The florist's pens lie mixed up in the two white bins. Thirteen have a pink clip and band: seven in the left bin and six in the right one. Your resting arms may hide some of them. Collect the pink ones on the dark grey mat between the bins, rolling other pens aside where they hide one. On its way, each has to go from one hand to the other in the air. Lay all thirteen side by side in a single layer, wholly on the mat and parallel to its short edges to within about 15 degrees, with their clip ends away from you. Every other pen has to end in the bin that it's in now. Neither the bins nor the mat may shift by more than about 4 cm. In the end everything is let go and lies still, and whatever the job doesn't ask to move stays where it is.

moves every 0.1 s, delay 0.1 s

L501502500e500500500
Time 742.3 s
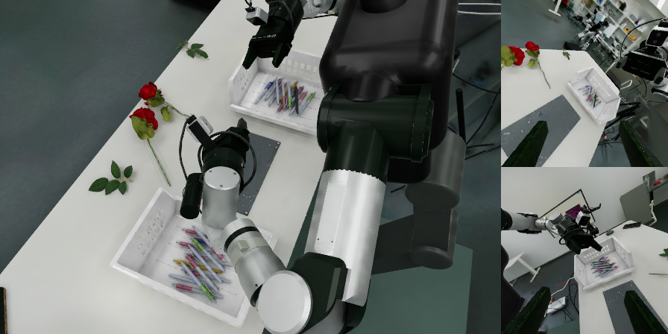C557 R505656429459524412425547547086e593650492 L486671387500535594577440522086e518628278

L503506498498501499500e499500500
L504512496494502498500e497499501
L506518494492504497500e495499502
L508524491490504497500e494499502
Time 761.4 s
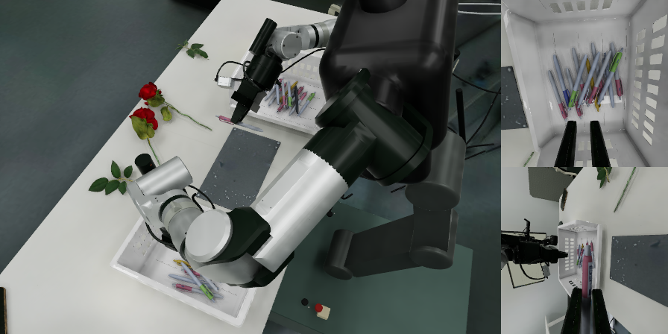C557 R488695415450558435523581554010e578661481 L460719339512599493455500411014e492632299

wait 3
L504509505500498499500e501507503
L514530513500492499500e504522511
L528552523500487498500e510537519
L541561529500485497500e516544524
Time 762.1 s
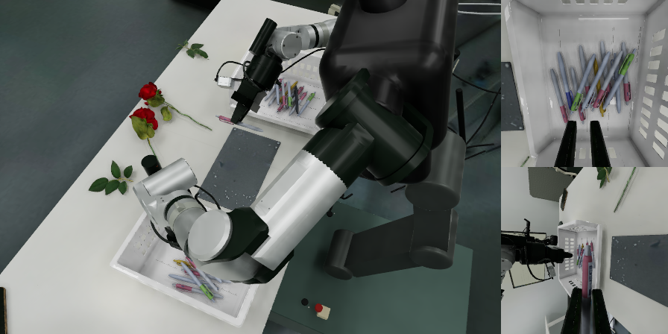C557 R488695415450558435523581554010e578661481 L463728343513599494462499407014e493637302

L543555529500486497500e518540523
L533536520500491497500e514526517
L515515508500497498500e506511507
L502503502
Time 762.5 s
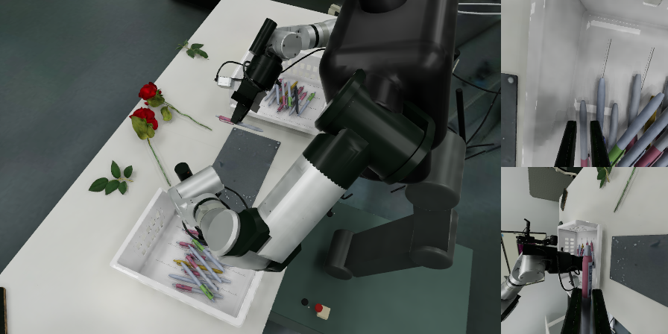C557 R488695415450558435523581554010e578661481 L477746352517598496478500402014e498650310

hold
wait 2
R500505497501500498492e497501499
R501518490502499494492e489503495
R502536480504498489492e478505489
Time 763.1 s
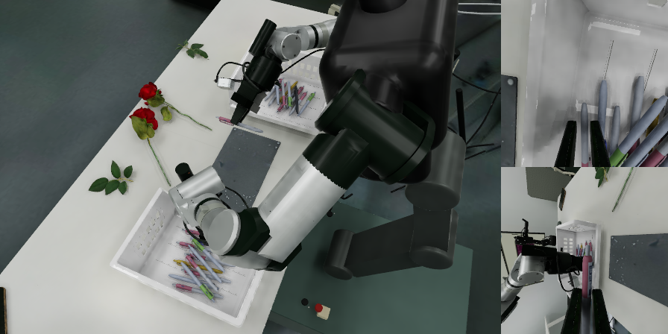C557 R488697414452559436525580555010e576662480 L478746352517598496478500402014e498651310

R505551473508496484492e467506484
R509560470514494482492e459504479
R512564474519494483492e454501475
R513563484524494485492e453497473
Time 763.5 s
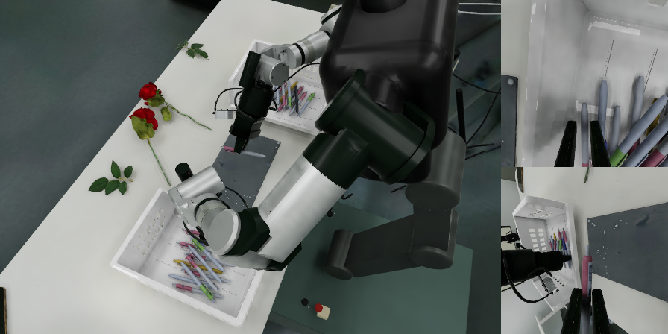C557 R491716406468575443538566565010e565663475 L477746352517598496478500402014e498651310

R509559500529494489492e454494471
R499548514531494495492e457490470
R491535525531495500492e463488472
R484521530528496503492e470488476
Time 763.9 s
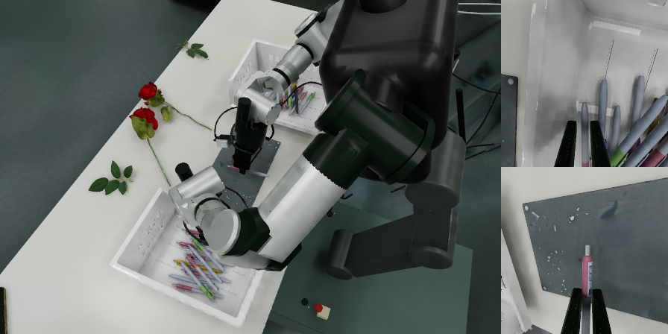C557 R494743407486597482541523588010e546661462 L477746352517598496478500402014e498651310

R482510527522497505492e478490481
R485503517513499504492e487493488
R494501506505499502492e494497495
R498500501
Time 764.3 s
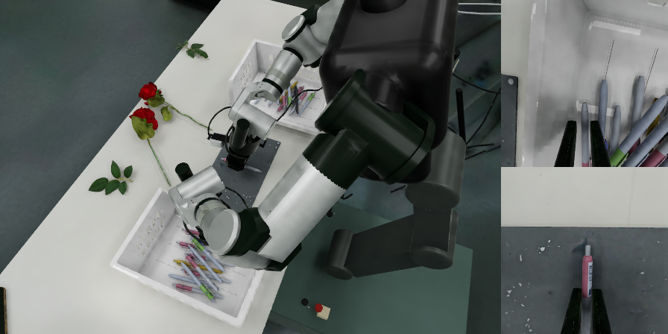C557 R489747416481598507538501592010e537657456 L477746352517598496478500402014e498651310

hold
hold
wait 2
R500504500 L500506500
R500508500 L501512500
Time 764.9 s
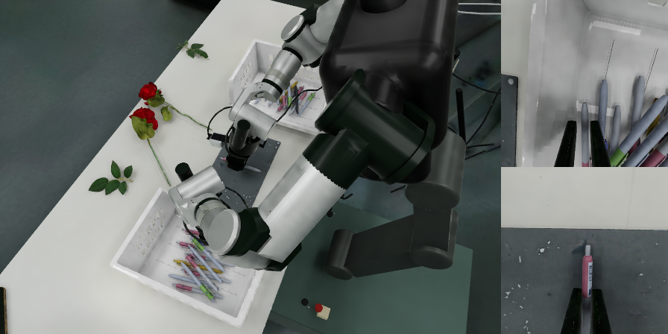C557 R488747416480598508538500593010e537657455 L477746353517598496478500402014e498651311

R502510500 L502512499500499500500
R502506500500500499514 L501507499500499500485
R502502500500500499506 L501503498499500500485
L502502499499500500491
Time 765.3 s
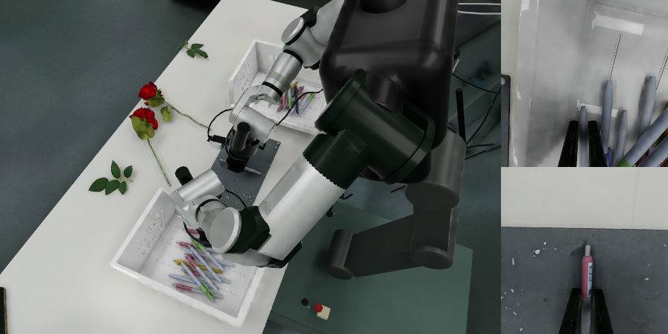C557 R488750416481598508537500593015e537658454 L477750353517598497479500402009e499652312

L502501499500500500491
L502501499500500500491
L502502499
L502502498
R501499500 L502497498
R500498500 L502493498
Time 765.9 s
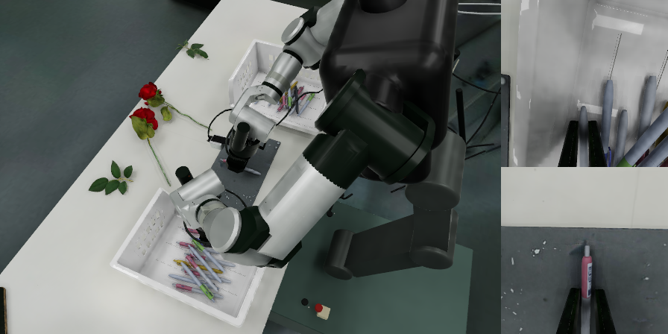C557 R488750416481598508537500593016e537658454 L477749353517599497479500402009e499652312

R500498500 L501491498
R500498501 L501492497
R499497501 L501493497
R499497501 L501494497
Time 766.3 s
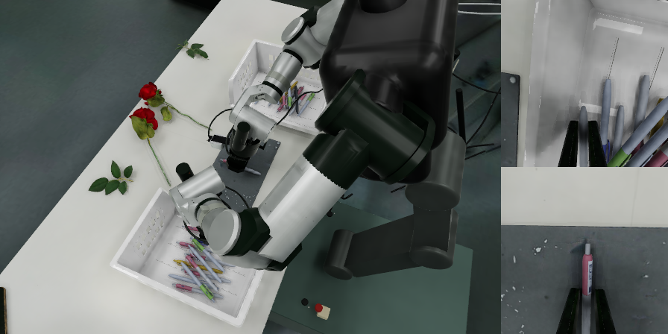C557 R489749416481598507537500593016e537658454 L477746353517599497479501402009e499651310

R499497500 L501494497
R499498500 L501494497
R499498501 L501495497e505503497
R499498501 L501496497e506504498
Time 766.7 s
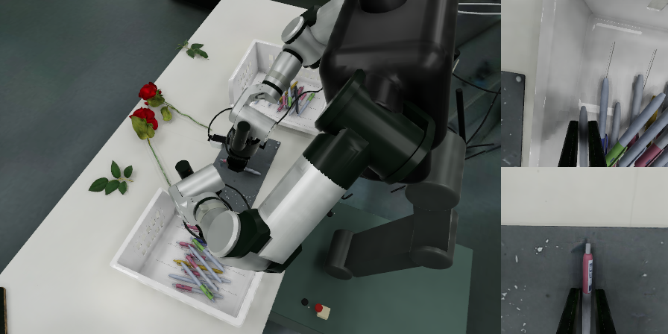C557 R489749416481598507537500593016e537657454 L477744353517599497479500402009e498650309

R499498501e495495502 L503497499
R499498500e495495502 L502497499
R499498501 L501497497
L500497496
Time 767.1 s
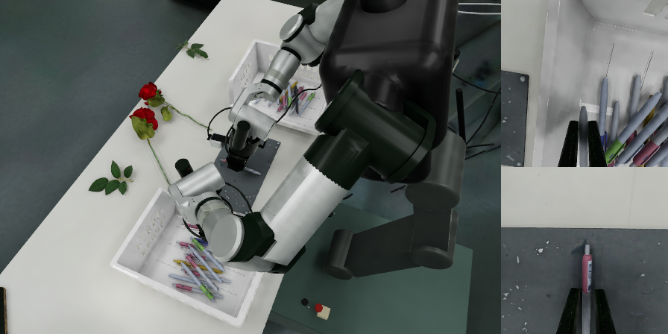C557 R488748416481598508538500593016e536656455 L477742353517599497479501402009e500651308

L501497497
R500499501 L501497497
R501499500 L501497497
R500499500 L501497497e505504499
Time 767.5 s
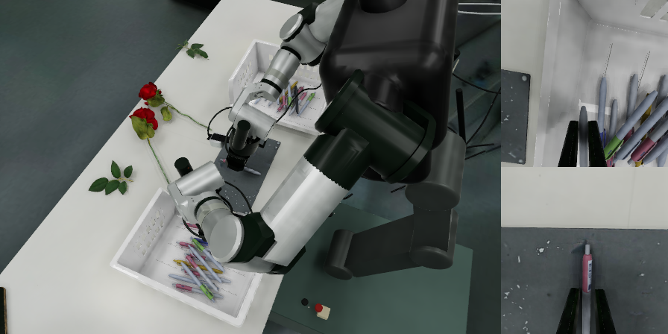C557 R489748416481598507538500593016e536656455 L477741353517599497479501402009e500650308

R500498500500500500531 L501499497e506505499
R500497500500500500531 L502500499
R500496500500500500518 L502500498
R500496500 L502501498
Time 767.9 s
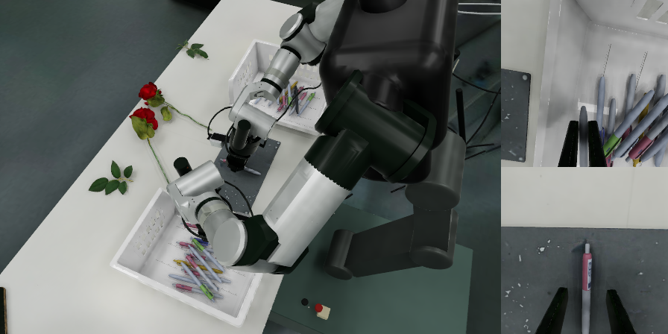C557 R489747416481598508537500593045e536656456 L477740353517599497479501402009e501651307

R499498500 L501501498
hold
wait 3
R500499499498501501500e501500504
R500496497491501501500e505499515
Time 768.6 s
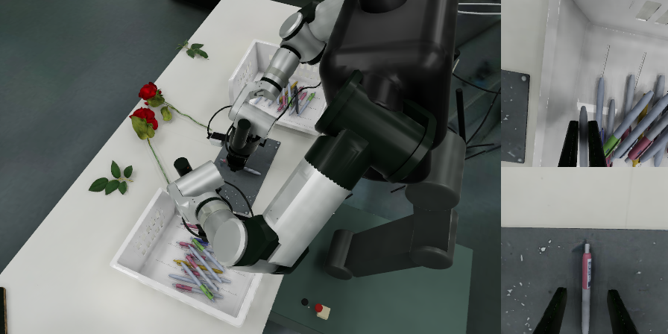C557 R489746416481598507538501593046e536656458 L477740353517599497479500402009e501651307

R501491495483501502500e512498530
R500481496477502504500e518495542
R499467497473502507500e524491550
R496452501471503510500e530486554
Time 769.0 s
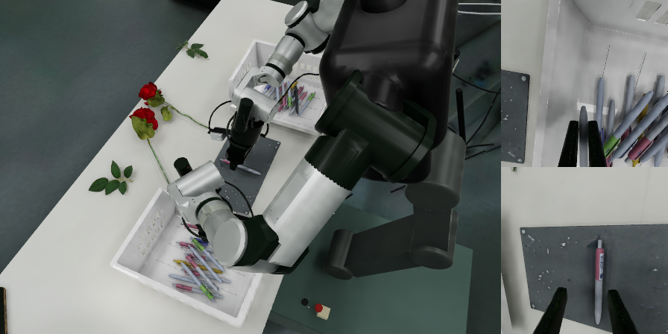C557 R488740413476595480538528588046e541654469 L477740353517599497479500402009e501651307

R497439504471503512500e534481553
R499431507474503514500e535476549
R502429509478502514500e534474542
R506435508482501512500e531475533
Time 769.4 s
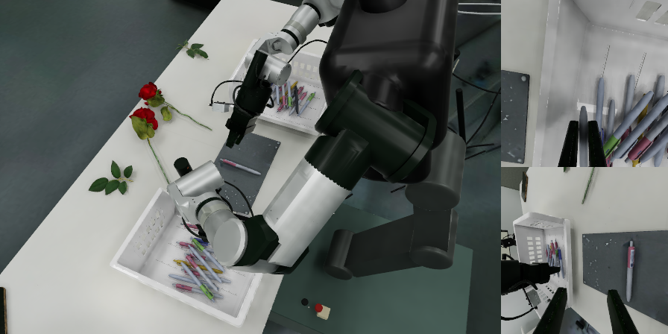C557 R486713413459573446531567567046e554646489 L477740353517599497479500402009e501651307

R507448506486501509500e524479524
R506468504492501505500e515486514
R503488502497501502500e506494506
R502497500
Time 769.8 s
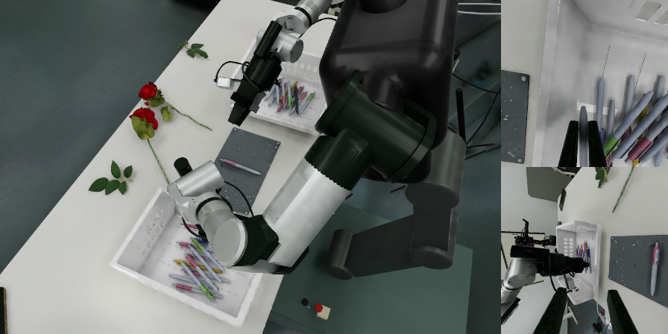C557 R488695415450558435523581554046e562639498 L477740353517599497479500402009e501651307

R503500499
R502499499
R502499499
hold
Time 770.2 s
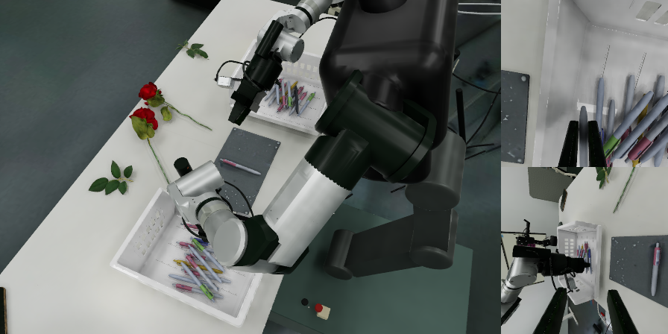C557 R488695415450558435523581554046e562639499 L477740353517599497479500402009e501651307

hold
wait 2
L503498506502501499491e500500501
L509494521508502496491e500502502
L517487543516503493491e501504504
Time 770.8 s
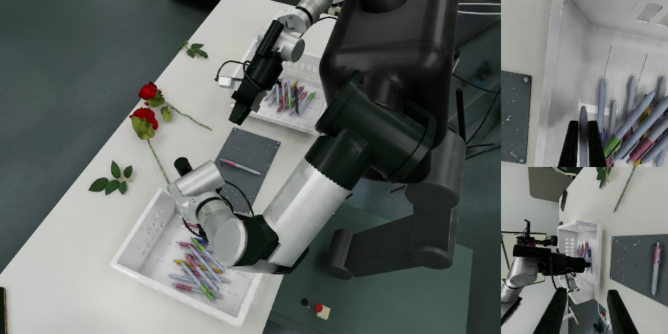C557 R488695415450557435523581554046e563638499 L479740354519598499478503402009e501651308

L521477560522504491491e502505506
L524466571527505490491e502506507
L524455575531505490491e503507507
L524446573533505490491e503507507
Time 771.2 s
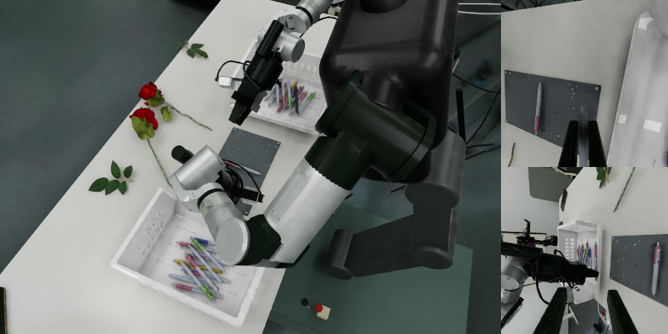C557 R488695415450557435523581554046e563638499 L489729380534589530475539411009e502653310

L521440566532504491491e503506507
L517439555529503493491e503506507
L512444543526502495491e503505506
L508455531520501496491e502504504
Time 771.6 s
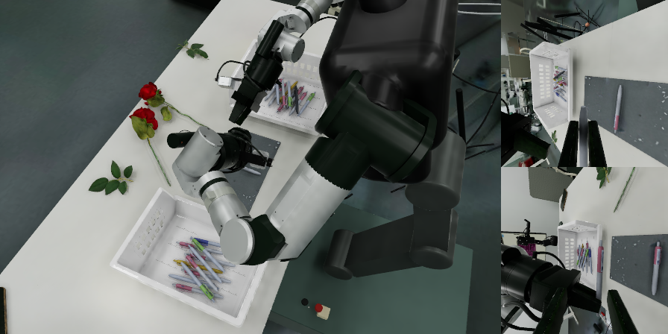C557 R488695415450557435523581554046e563638499 L498704406547563562478576439009e503656313

L504472517511501498491e501502503
L501488507505500500491e500501502
L499496502
L499498501
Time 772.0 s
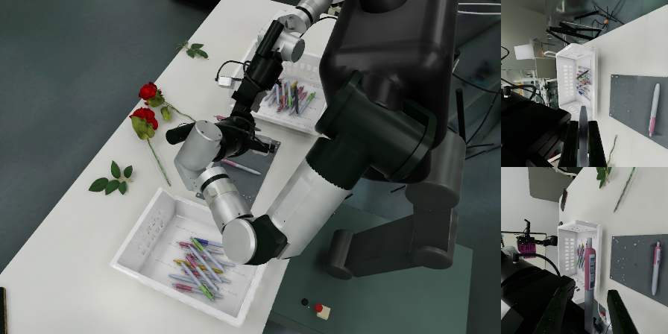C557 R488695415450557435523581554046e563638499 L500695412549553570479585451009e504657314

L499498501
L498498500
L498499500
hold
hold
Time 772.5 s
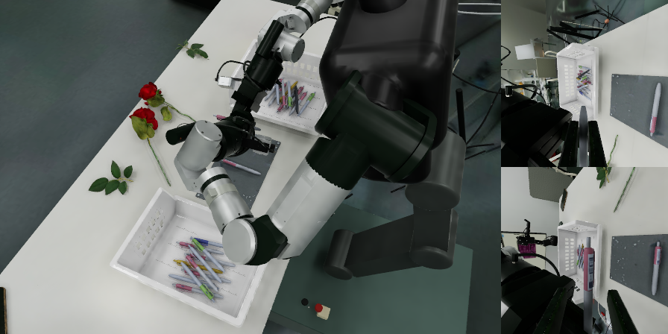C557 R488695415450557435523581554046e563638499 L500695412549552570479585451009e504657314

hold
R500501501500500500467
R500501501500500500467
R500501501501500500468
R499501501501500500484
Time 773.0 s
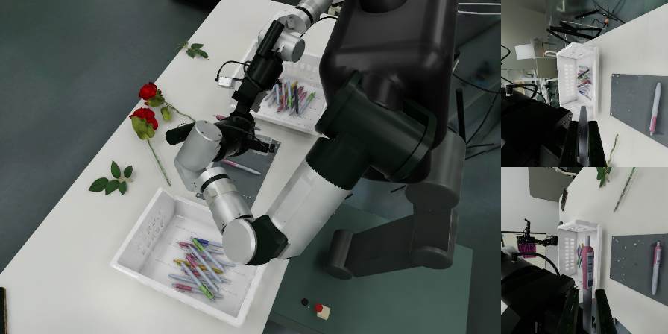C557 R489695415450557435523581554013e563638499 L500695412549552570479585451009e504657314

R499500500500500500492
R499500500500500500492
R500500500500500500492
L500500500500501500514
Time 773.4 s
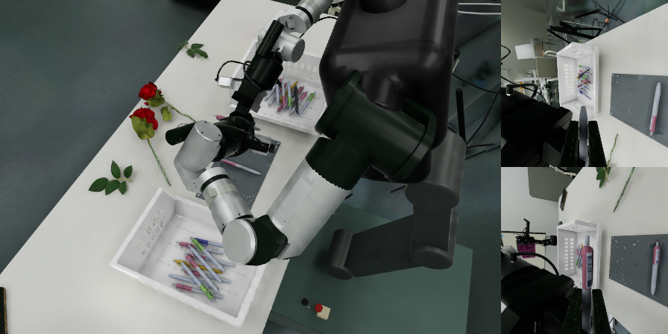C557 R489695415450558435523581554010e563638499 L499695412548552570479585451009e504657314

L500500500500501500505
L500498499
L500497498
L499497497
